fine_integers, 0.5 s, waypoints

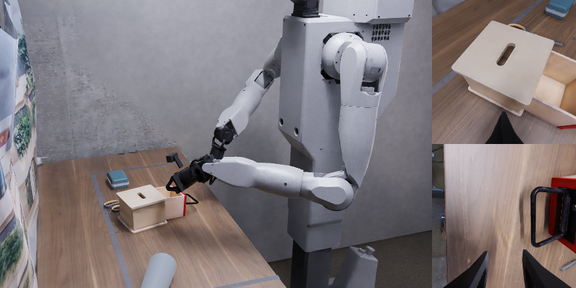R 368 -257 98, 38 14 -92, 91 12 40, 34. L 574 -80 179, 54 -61 -58, -75 -66 0, 0. Base. Head 0 55. Camera 926 1495 936, -30 -89 -34, -95 32 0
36809,-25668,9797,18828,21930,5296,3382,57406,-8023,17887,22798,-10274,11832,0,0,0,0,0,9565

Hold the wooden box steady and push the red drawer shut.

36808,-25668,9795,18830,21932,5291,3460,57402,-8020,17870,22808,-10266,11811,0,2419,584,0,0,9569
